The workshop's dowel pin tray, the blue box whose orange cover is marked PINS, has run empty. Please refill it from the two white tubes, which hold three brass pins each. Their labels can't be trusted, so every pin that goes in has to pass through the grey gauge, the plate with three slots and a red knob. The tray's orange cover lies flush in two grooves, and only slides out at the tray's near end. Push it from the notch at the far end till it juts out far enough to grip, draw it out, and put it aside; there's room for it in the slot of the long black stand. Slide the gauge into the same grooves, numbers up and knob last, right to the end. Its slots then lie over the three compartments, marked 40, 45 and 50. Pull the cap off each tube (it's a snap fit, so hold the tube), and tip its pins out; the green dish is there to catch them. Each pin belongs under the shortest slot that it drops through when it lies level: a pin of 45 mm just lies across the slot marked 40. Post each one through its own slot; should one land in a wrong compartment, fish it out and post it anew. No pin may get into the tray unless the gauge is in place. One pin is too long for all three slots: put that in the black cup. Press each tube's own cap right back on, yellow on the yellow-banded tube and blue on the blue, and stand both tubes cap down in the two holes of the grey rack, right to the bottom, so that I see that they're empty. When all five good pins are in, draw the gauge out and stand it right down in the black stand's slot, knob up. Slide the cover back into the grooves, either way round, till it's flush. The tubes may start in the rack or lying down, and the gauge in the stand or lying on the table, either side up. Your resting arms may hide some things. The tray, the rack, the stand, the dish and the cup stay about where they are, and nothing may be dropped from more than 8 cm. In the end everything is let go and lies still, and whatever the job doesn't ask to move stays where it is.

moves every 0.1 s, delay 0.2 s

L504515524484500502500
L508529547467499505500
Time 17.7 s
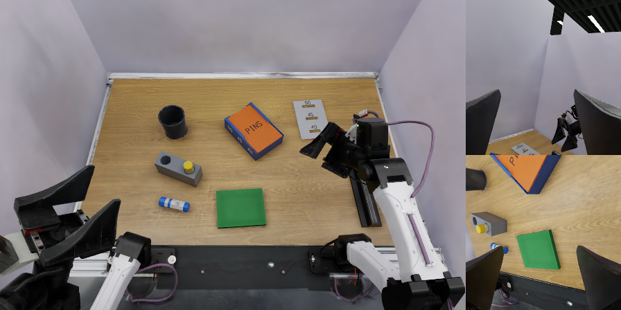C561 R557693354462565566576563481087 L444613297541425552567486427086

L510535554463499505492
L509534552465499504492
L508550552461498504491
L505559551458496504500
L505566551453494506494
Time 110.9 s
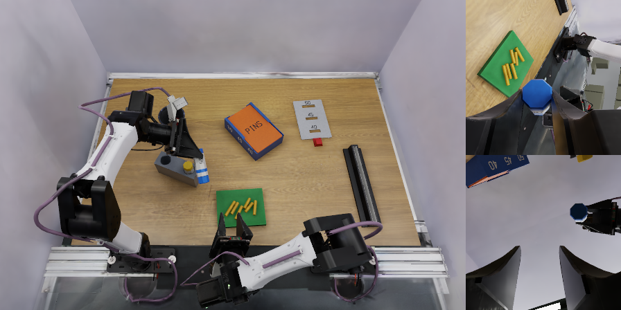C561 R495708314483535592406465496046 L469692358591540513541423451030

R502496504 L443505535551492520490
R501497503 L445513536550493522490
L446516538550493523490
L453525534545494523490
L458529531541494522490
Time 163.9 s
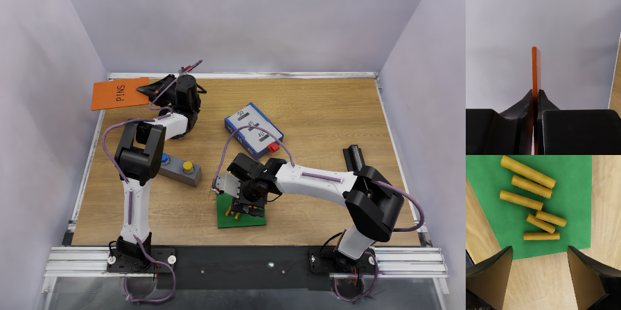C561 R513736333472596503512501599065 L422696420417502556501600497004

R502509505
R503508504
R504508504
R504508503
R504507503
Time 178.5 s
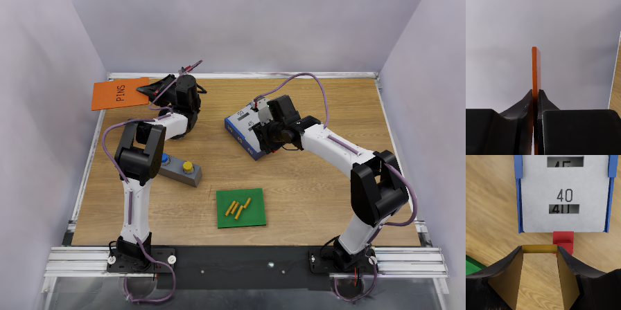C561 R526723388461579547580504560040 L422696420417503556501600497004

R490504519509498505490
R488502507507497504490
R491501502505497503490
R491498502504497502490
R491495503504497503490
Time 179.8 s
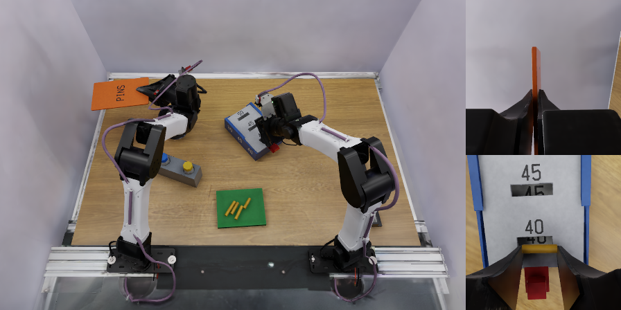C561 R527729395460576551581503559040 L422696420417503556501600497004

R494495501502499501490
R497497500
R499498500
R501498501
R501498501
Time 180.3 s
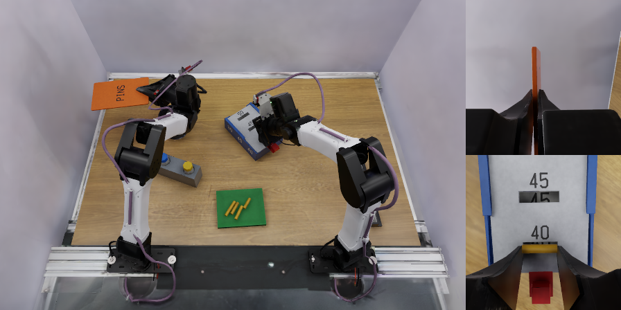C561 R525729395458575552580503561040 L422696420417503556501600497004

R501498501
R501498501
R501498501
R501498501
R501498501
R501498501
R501498501
R501498501
R501498501
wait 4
R501499500500500500514
R501499500500500500510
R501500499500500500510
hold
hold
hold
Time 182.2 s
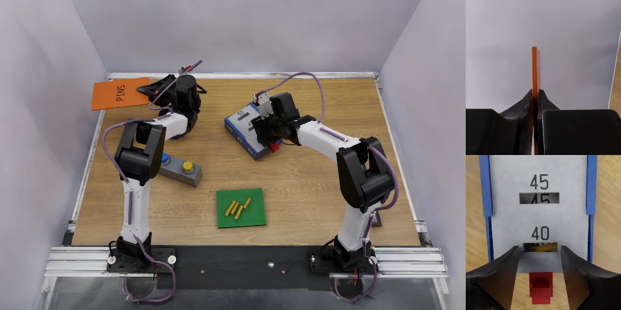C561 R525728396458575552580503561050 L422696420417503556501600497004

R502480491497500499500
R504460483494500497500
R499462466491500496500
R492473452489499495500
R482505427485494490500
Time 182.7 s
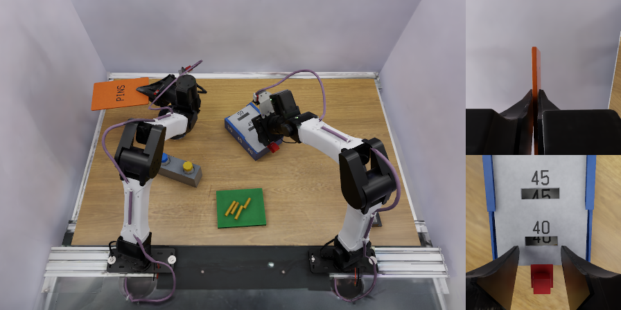C561 R526720394459576550580503560050 L422696420417503556501600497004

R475531413481491486500
R472542410482487483506
R472543412484484482506
R473536419488483483507
R473534423489483484500
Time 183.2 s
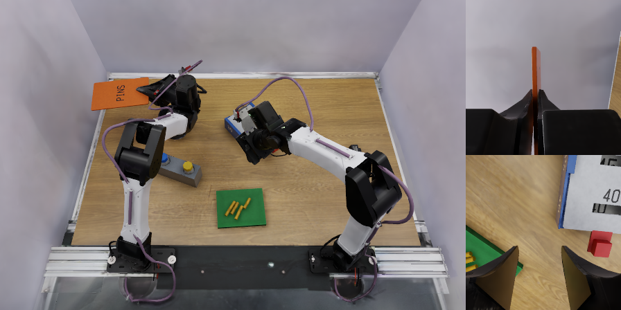C561 R512722366462587532569504573055 L422696420417503556501600497004

R477537424489485483505
R481539426489486482500
R488536443491491485500
R492530460494496490500
R500526484497501494500
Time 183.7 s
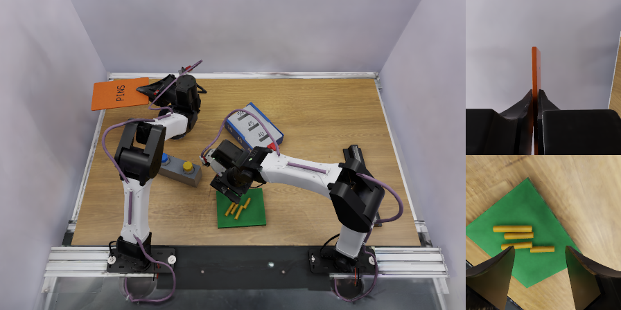C561 R498731338470594514548503587060 L422696420417503556501600497004

R505525498498503496500
R507523502499503496500
R508522501498502495500
R508519500498502495500
R508517500498502496500
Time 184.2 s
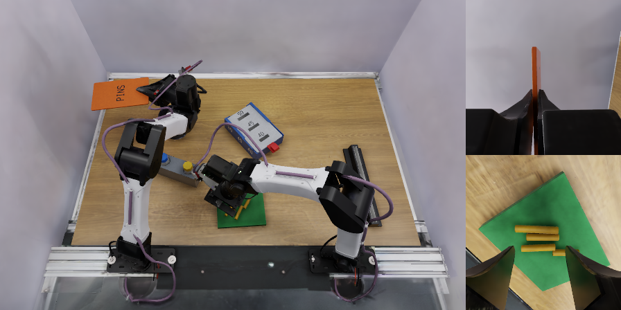C561 R496734334471595512548503588060 L422696420417503556501600497004

R508515500499502496500
R508515500499502496500
R508514499498501496500
R506510499499501497500
R503505500
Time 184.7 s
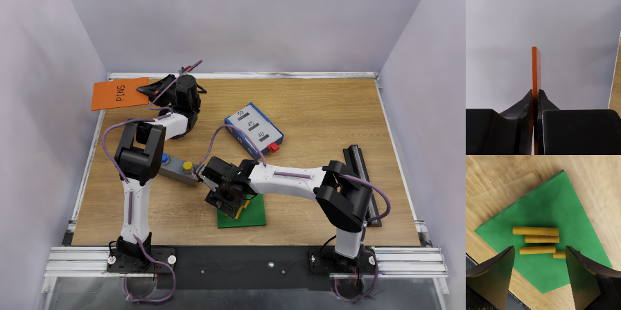C561 R497737334474596511548503588060 L422696420417503556501600497004

hold
hold
hold
hold
hold
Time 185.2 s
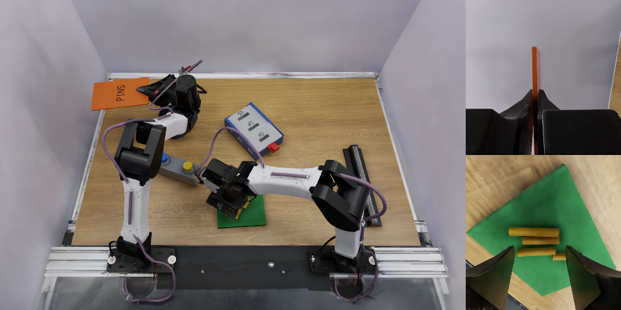C561 R498739334475596511549503587060 L422696420417503556501600497004

R500504500500500499500
R500509501499501498500
R500508501
R500507500
R499504501
R498503501
R498503500
R499504500
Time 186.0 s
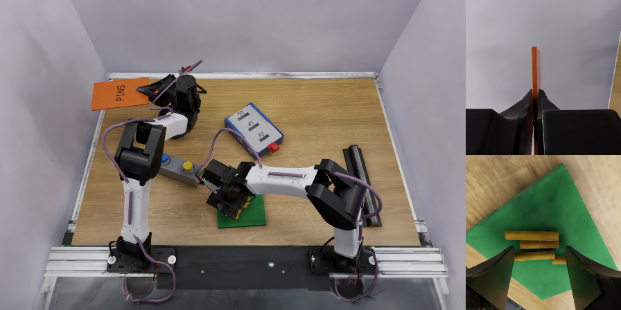C561 R498741334477597511550502587060 L422696420417503556501600497004

R500503500
R501503499
R501503499
R501503499
R501503499
R501502499
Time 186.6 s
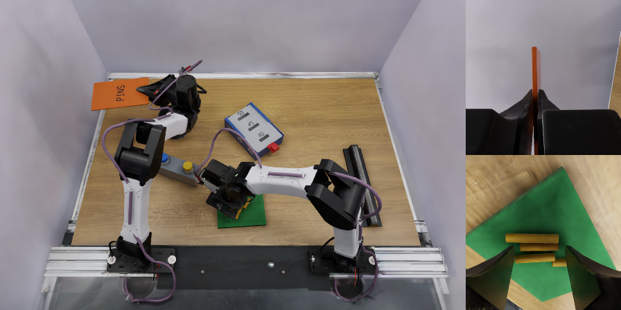C561 R497742334476597511550503587060 L422696420417503556501600497004

hold
hold
hold
hold
R499500500500500499460
R499500500500500499460
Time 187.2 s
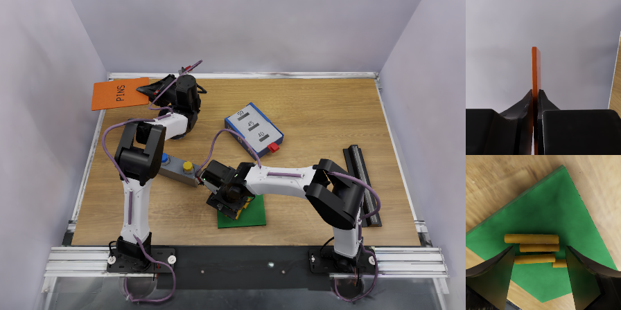C561 R498742334477597511550502587060 L422696420417503556501600497004

R499499500500500500460
R500499501500500500460
R500499501500500500460
R499499500500500500460
R502477501499500499490
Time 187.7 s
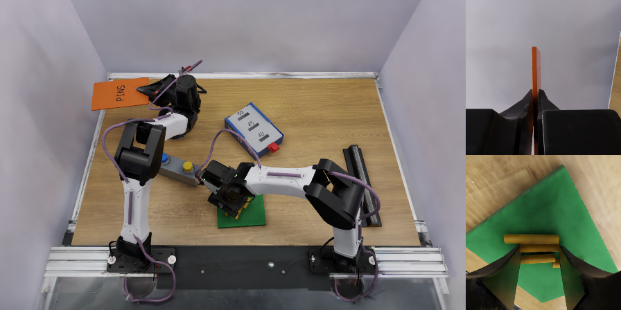C561 R498742334477597511550502587045 L422696420417503556501600497004

R506455501498501498490
R501446521500504504490
R496446539502507510490
R500455566506512517490
R501462585508514521490
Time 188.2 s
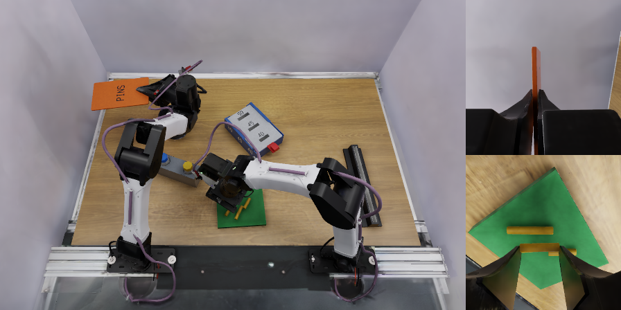C561 R497733340477596512554502584045 L422696420417503556501600497004

R504466591511512522490
R501465593514510522490
R501468589517507520490
R504473586517505517490
R510478583517504515490
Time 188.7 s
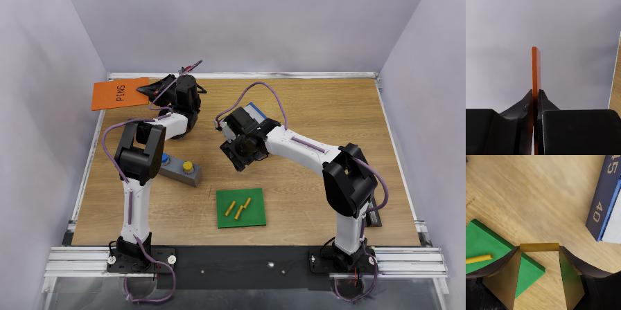C561 R506724374465588530573505568045 L422696420417503556501600497004

R515479584518504513490
R517481578519504512490
R516484571519503510490
R505494548515500508490
R496502530512497506490
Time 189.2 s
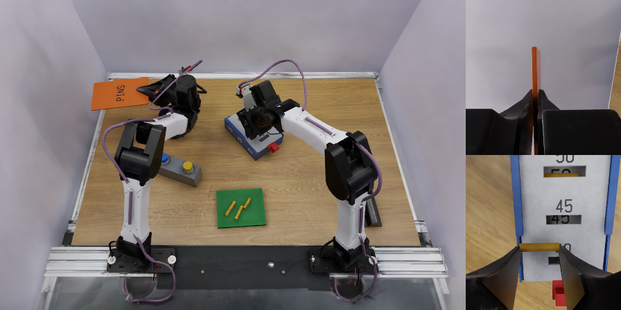C561 R518723402463579548582503558045 L422696420417503556501600497004

R487505513508495505490
R487509503505494504490
R488507499503495503490
R489503499503495503490
R489498500503495503490
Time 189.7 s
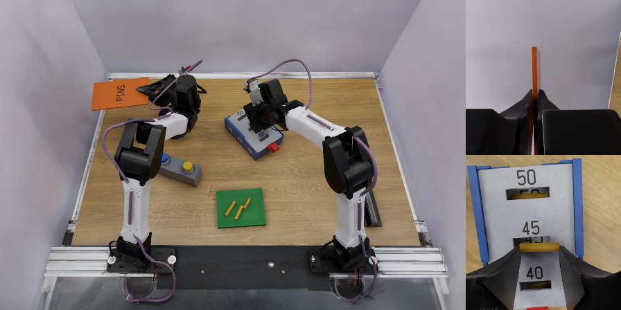C561 R519729407462576553583502556045 L422696420417503556501600497004

R489495500503495503490
R489495499503495503490
R489495499503495503490
R489495499503495503490
R490495499503495503490
R491495499502495502490
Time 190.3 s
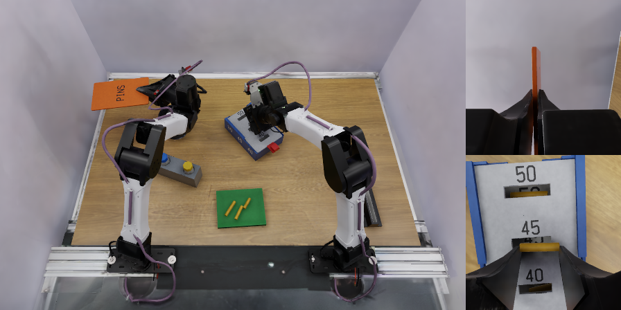C561 R519729408462576553582502557045 L422696420417503556501600497004

R492495499502496502490
R494496499501497501490
R496496500
R499496500
R500497501
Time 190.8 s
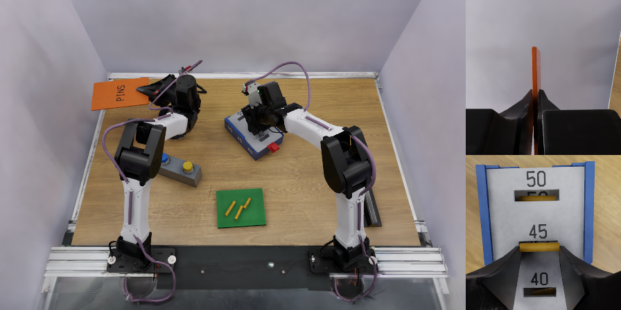C561 R517729407458574552580503560045 L422696420417503556501600497004

R501497501
R501497501
R501497501
R501497501
R501497501
R501497501
R501497501
R501497501
R501497501
R501497501
R500497501
R501497501
R501497501
R501497501
R500497501
R500497501501501500514
R500498501501501500510
R500498501501500500509
R500498500
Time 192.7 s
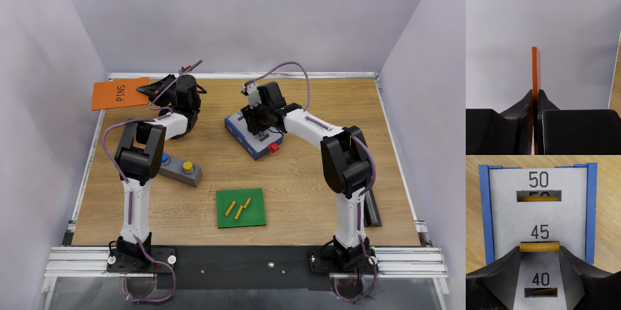C561 R517729407458574552579503561054 L422696420417503556501600497004

hold
hold
R503480491495503499500
R505462482490505498500
R505467461481514498500
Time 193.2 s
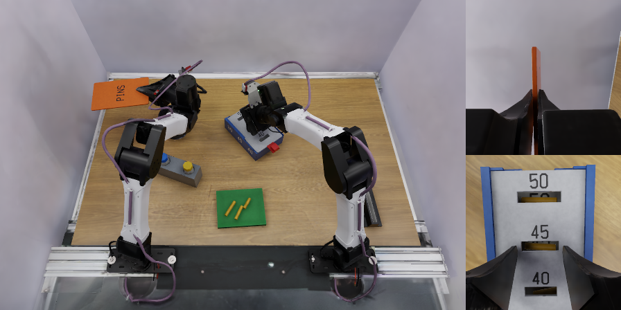C561 R517728407458574552580503561054 L422696420417503556501600497004

R503481441472522499500
R503512413461533498491
R503534397453541496491
R504542394454546494488
R506541394457549493494
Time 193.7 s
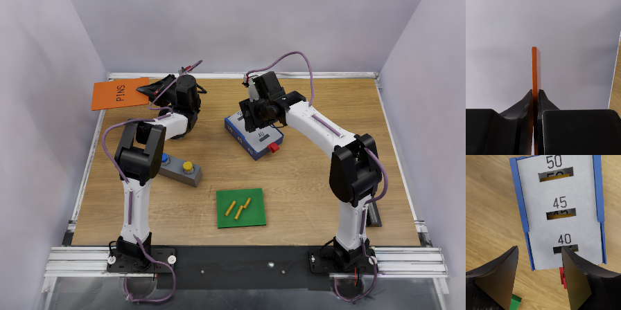C561 R514715391466584542590517539045 L422696420417503556501600497004

R506536401462552492490
R505531408467554491494
R503531417472553490490
R502533422475552489494
R503537438480543490495
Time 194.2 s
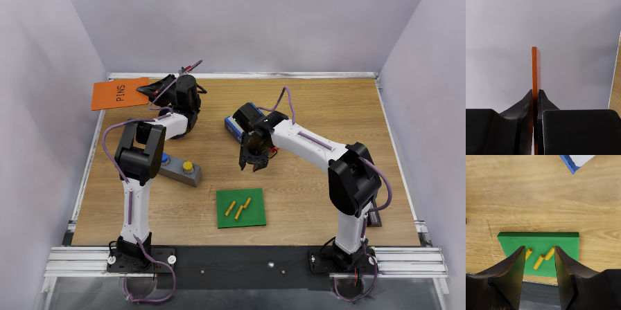C561 R509725356483597516596520480033 L422696420417503556501600497004

R503539452485534492500
R508535472490518493500
R510530487494506495500
R508521494496500496500
R509518494496500496500
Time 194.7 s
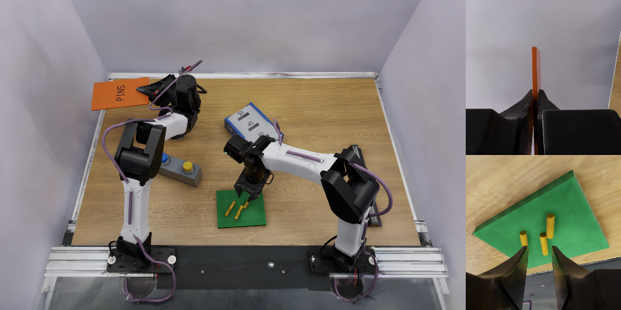C561 R508735341492599506585510448028 L422696420417503556501600497004

R512518492495500494500
R513518491494500494500
R514517490494500493500
R514517490494500493500
R513516491494500494500
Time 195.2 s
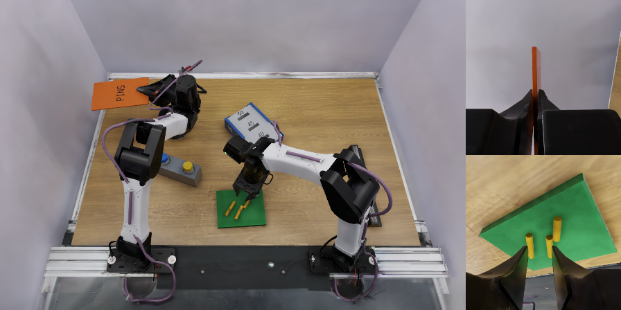C561 R507735342490599508585513449028 L422696420417503556501600497004

R511514493495500495500
R508509495496500496500
R504503497498500498500
R502499498
R501498499
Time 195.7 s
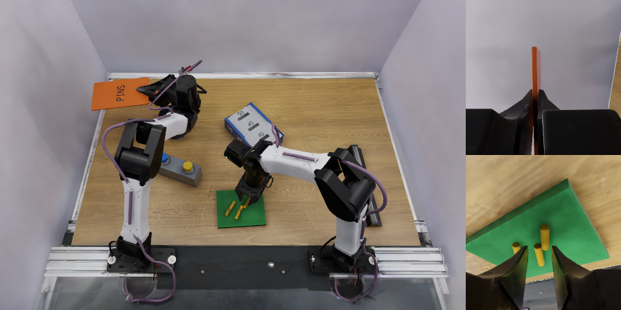C561 R509740340495600503586506449028 L422696420417503556501600497004

R500498500
R500498500
R499498501
R499498501
R499498501
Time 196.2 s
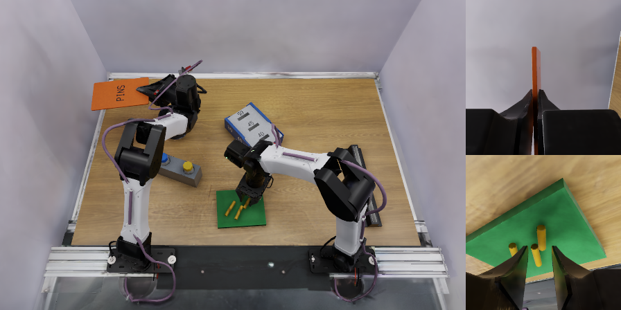C561 R510740339495600502586505449028 L422696420417503556501600497004

R499498501
R499498501
R499498501
R499498501
R499498501
R499498501
R499498501
R499498501
R499505500499499500500
R499512499498499499500
R499512500
R499512500
R499512501
R499512501499499498500
R499512501
R499511501
R498509501
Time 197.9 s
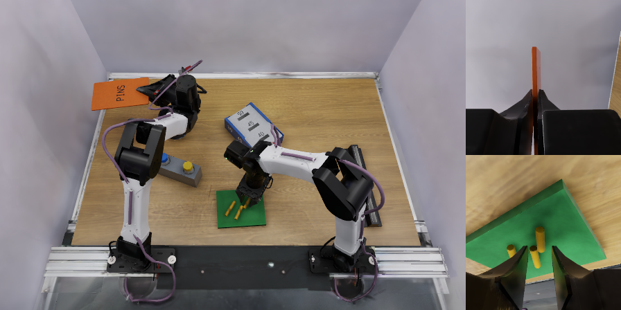C561 R510741339497600501586503449028 L422696420417503556501600497004

R498507502
R498507502
R498507502
R497506502500499500472
R497504502500500501472
R497501502500500501483
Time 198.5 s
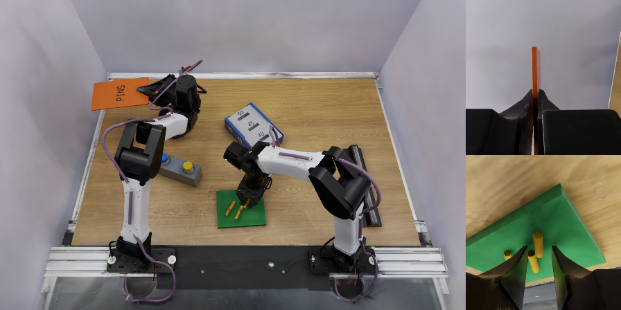C561 R510743338498600500586501449017 L422696420417503556501600497004

R498499501500500501491
R498499502501500501491
R499500501500500500491
R503477500499501499491
R507455499497501498491
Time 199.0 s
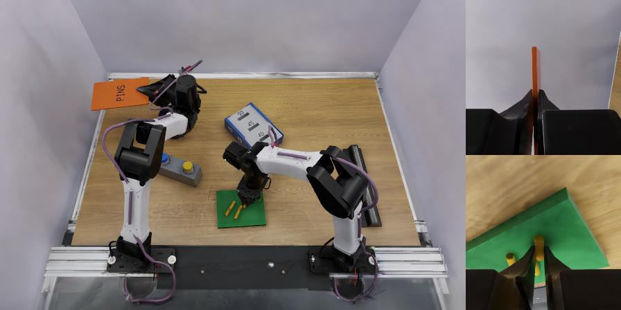C561 R509744339497600500586503450010 L422696420417503556501600497004

R506448515497505502491
R507449529497508506491
R513459553497512511491
R517467570497515514491
R522476575498514512491
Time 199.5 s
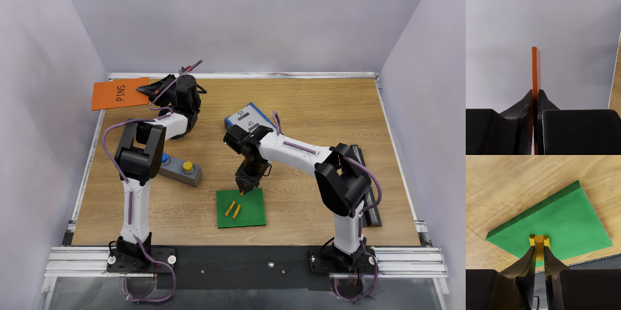C561 R508729351490599502581509443010 L422696420417503556501600497004

R524486572498513509491
R527491564501512504491
R528490561505512501491
R528492555509512499491
R528495552511512497491
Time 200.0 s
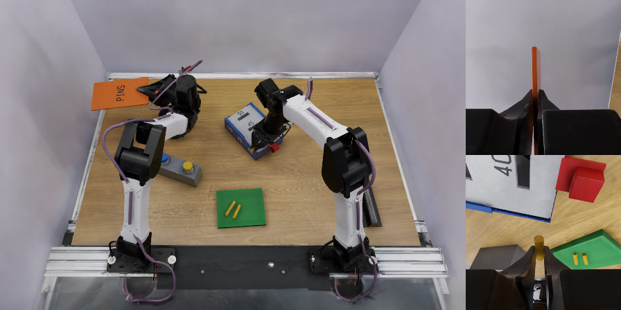C561 R520722385479597511564522426010 L422696420417503556501600497004

R520508533508509497491
R511518522507506497491
R503523509504503498491
R499526499500501498491
R498518497
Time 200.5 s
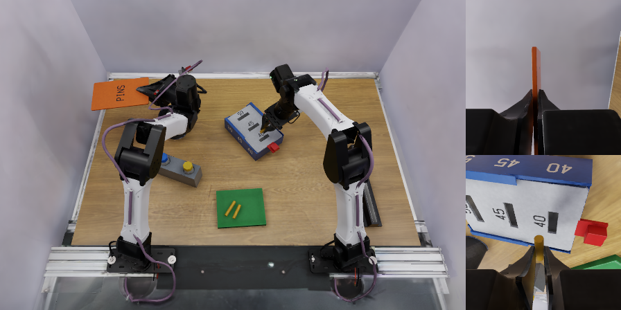C561 R527724397481596521557528423010 L422696420417503556501600497004

R499512497
R499509496
R499507496
R499504497
R499503497
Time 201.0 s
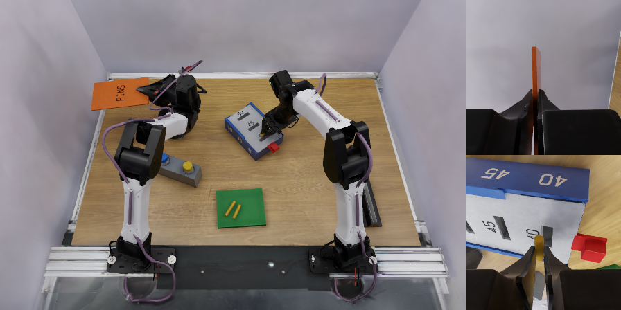C561 R527728397481596520557527422010 L422696420417503556501600497004

R499503496
R499502496
R498499498
R497496500
R498495500
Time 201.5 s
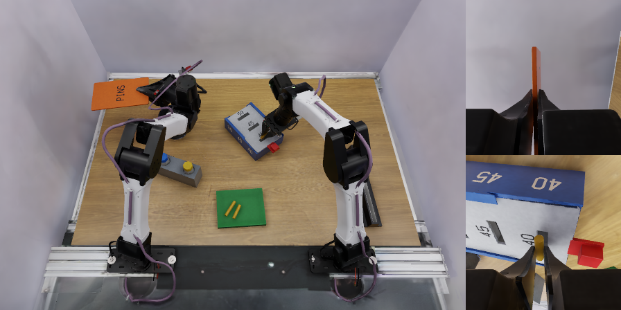C561 R528730396483597519557526422010 L422696420417503556501600497004

R499495500
R500495500
R500495500
R500495500
R500496500
R500496500
R500497500
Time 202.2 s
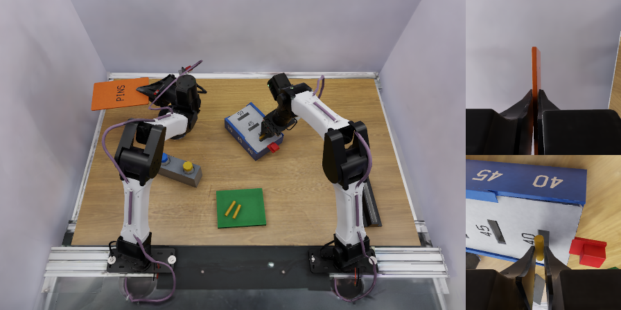C561 R527729396483596520557527422010 L422696420417503556501600497004

hold
hold
hold
R500501500499499500514
R500501500499500500510
R500501500499500500509
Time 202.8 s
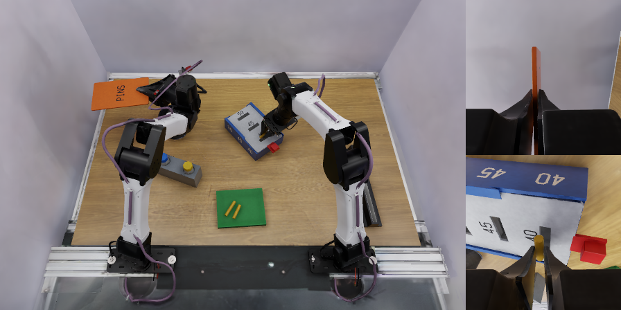C561 R527728396483596521557527422010 L422696420417503556501600497004

hold
hold
hold
R500478493498495498500
R499456485497491497500
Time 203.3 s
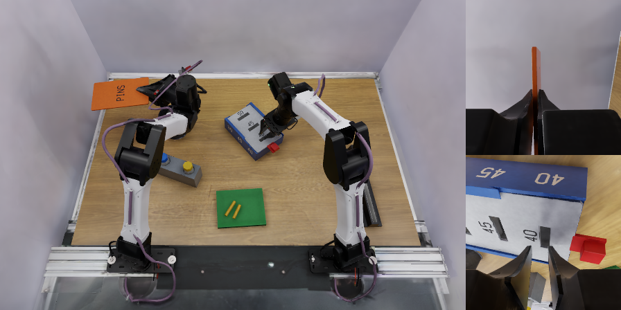C561 R527728396483596521557527422019 L422696420417503556501600497004

R489464474500476494500
R480486461502462491500
R475515443501449488513
R474527438502442486513
R479527440503441487517
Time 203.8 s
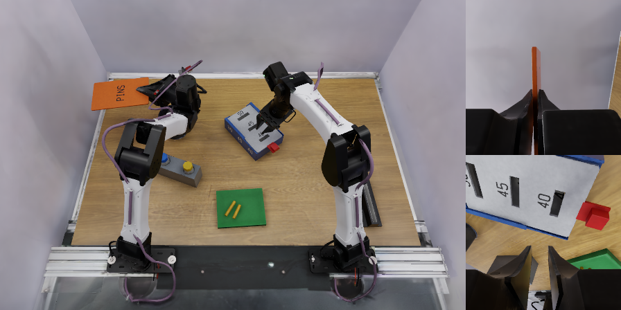C561 R520718389481596519576526441023 L422696420417503556501600497004

R481521447506442489508
R483516452507443492512
R485514454506444493508
R486513454505444493512
R487514454504445493508
